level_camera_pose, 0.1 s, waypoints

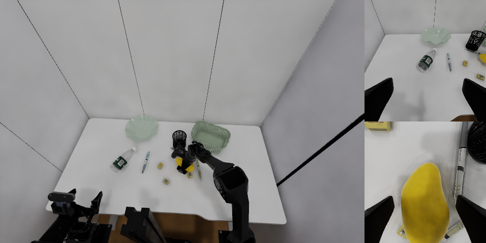R 31 929 443, -22 97 14, 49 -1 87, 93. L -354 713 212, 9 48 87, 100 -1 -10, 100. Camera 965, 1 78 63, 100 -2 0
R508732361478597514549499587093 L411678303509548587600499490100

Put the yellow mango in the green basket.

R508733360478597513549499587092
